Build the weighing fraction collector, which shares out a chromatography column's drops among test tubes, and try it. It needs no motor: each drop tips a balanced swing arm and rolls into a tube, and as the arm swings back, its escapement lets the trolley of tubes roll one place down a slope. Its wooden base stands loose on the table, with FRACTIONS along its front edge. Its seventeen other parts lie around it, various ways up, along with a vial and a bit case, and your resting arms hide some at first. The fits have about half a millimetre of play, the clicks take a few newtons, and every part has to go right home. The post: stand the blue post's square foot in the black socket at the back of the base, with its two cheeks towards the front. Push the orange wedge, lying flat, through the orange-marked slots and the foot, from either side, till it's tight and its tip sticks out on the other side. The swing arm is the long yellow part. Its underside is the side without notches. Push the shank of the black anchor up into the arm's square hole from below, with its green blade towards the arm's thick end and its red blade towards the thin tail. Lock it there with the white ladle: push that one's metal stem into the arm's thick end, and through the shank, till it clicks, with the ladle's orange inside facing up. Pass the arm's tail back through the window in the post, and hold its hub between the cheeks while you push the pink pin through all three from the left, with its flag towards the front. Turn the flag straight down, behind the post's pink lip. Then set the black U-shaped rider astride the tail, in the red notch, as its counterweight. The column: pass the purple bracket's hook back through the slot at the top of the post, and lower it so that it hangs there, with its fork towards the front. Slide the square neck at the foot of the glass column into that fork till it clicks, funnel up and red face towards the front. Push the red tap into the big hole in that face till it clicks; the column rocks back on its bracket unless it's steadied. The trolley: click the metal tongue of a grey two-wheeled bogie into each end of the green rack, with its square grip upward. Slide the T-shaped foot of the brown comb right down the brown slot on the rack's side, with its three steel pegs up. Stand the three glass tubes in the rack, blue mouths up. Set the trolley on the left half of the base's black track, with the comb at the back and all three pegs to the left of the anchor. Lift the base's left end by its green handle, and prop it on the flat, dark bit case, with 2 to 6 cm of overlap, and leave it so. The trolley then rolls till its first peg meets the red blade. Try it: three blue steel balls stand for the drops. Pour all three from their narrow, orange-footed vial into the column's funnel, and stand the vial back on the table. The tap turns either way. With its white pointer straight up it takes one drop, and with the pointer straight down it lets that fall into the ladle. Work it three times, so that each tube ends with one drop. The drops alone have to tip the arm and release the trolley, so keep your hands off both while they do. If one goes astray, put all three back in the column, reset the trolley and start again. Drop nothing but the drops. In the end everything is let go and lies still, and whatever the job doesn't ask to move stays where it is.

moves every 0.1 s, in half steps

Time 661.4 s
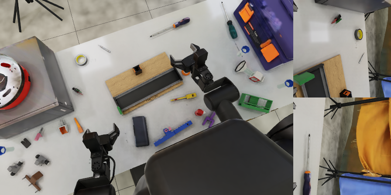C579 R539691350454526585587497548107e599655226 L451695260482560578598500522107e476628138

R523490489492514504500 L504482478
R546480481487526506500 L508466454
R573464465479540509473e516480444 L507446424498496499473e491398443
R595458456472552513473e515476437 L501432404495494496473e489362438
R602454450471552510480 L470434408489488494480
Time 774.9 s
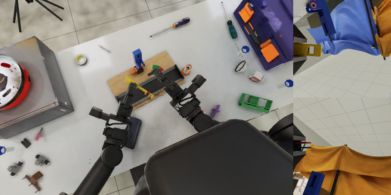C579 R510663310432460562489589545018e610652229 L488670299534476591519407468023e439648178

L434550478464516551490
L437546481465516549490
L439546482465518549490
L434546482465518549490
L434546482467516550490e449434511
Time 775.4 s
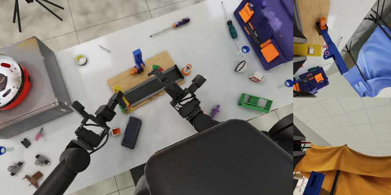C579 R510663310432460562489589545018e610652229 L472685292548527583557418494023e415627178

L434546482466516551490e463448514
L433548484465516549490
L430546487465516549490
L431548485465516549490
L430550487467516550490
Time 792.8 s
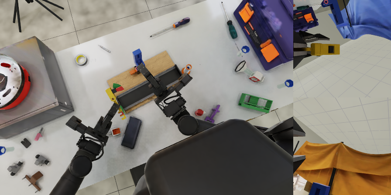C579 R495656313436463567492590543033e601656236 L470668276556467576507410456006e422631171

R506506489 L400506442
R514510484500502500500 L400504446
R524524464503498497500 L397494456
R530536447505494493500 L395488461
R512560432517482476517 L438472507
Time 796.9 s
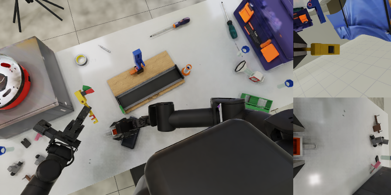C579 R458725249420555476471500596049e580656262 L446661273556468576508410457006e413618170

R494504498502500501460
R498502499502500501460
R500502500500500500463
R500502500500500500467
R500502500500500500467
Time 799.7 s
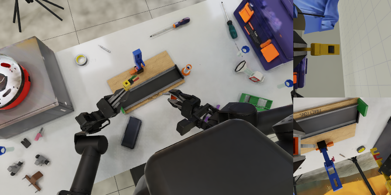C579 R527684290434549557501425566034e639622265 L482662291571462559563498423006e444652185

R607466529544520491490 L561496544547486541495
R608466525548522490490 L561496542545486540495
R597466514550524491490 L561496542544486542495
R591472508549524488490 L559496543546488543495
R573472505548524490490 L557494542545488540495
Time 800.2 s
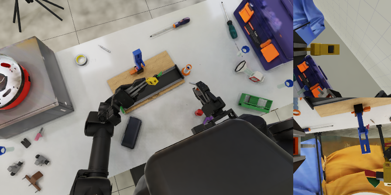C579 R554673298452518586504403522034e645616259 L501663300579470553560554441006e457659202

R564470511550524491490 L552492543542488537495
R532470524547522494490 L546492538539488533495e519498546
R504472536541520494490e468562465 L542492537538488531495e510496536
R479478533524512498490e468554477 L545492529537492533495
R472494524507506498490 L546488532536490530495
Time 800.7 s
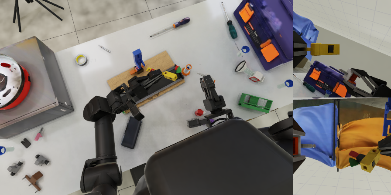C579 R559665305469486594498401484034e639629251 L517664309584480551537589474006e466659213

R480496514 L549488535541488534495
R492498505 L555490535544488537495e496498505
L555490535542490537495e477498500
L563496521539496538495
L549492516529496526495
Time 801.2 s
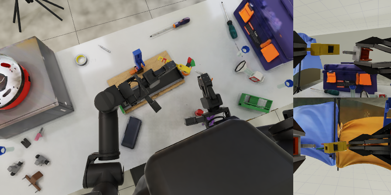C579 R557665306469485594498401484034e637631252 L529664318584489554508599508006e467659215

Re501502485 L534492512520498516495
Re501502485 L515496506510500508495e475496504
R503502497 L506494500e472496500
hold
L504498500
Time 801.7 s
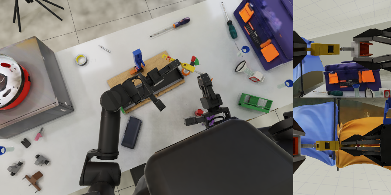C579 R557665306469485594498401484034e637631250 L533663319584490554502599516006e465659215

hold
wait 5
R497500501
R496502500500502500490
R496502500
R495502502
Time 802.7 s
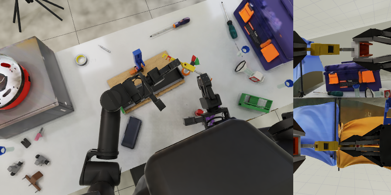C579 R557665306470485594498401484034e637632250 L533663319584490554501599517006e465658216

R495500502
R495500502e497506486
R495502502e497506484
R497504501
R495502502
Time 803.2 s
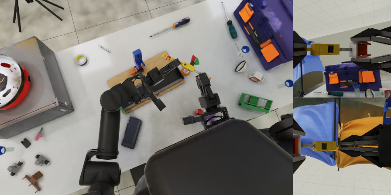C579 R555665307470485594498401484034e636633248 L533663319584490554501599517006e465658216

R495500502
R490500503
R488500504
R485502505e492512486
R485502505e491512484
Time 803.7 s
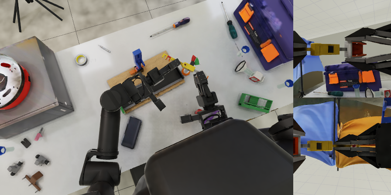C579 R553665308470485594498401484034e635635248 L533663319584490554501599517006e465658216

R490502505
R490502505
R490500505
R492500504
R493500502e495506483
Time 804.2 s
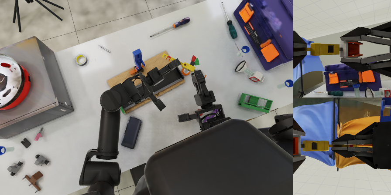C579 R551665309470485594498401484034e633636247 L533663319584490554501599517006e465658216

R495502502e497506480
R497502501
R496502500
R496502500
R493502502
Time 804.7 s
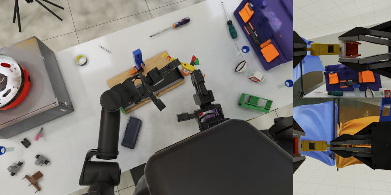C579 R550665310470485594498401484034e632637245 L533663319584490554501599517006e465658216

R493502502e495506485
R493502502e494506481
R496502500
R493502502
R493502502
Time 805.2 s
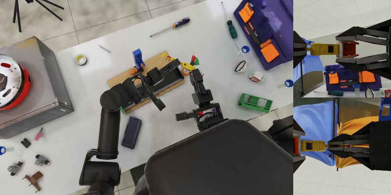C579 R549665310471485594498401484034e631638243 L533663319584490554501599517006e465658216

R492502504
R490500503e494506487
R489500502e494508483 L501498496
R492502499 L505500493
R494502498 L507500494
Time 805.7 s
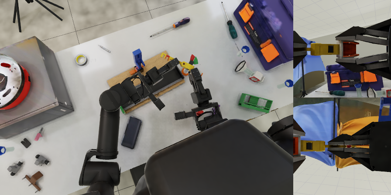C579 R548665311471485594497401483034e630639241 L532663320583490555501599517006e465658216

R494500498 L508500495
R494500498 L508500495
R496500499 L507500494
R496500499 L507498494
R494500498 L508500495
R494500498 L508500495
R496500499 L507498494500502500529
R496500499 L507498494500502500529
L503500497500500500522
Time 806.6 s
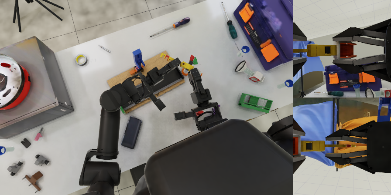C579 R547665311470485594498401484034e630639241 L533662319584490554501599517030e465658215

L500502500500500500506
hold
hold
hold
L484502496
L470504493500498500500
